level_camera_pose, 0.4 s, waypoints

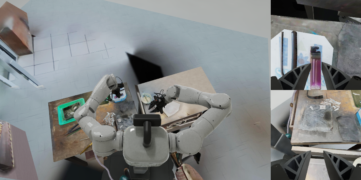R 129 1197 507, -61 77 -20, -30 0 95, 24. L -138 1278 684, 19 98 8, 42 -1 -91, 30. Camera 1347, 0 87 50, 100 0 0
R532799377439577480470500595024 L465819421519598508542499409030

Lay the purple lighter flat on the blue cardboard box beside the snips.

R532799377439577480470500595025 L465805421519598509542500409030
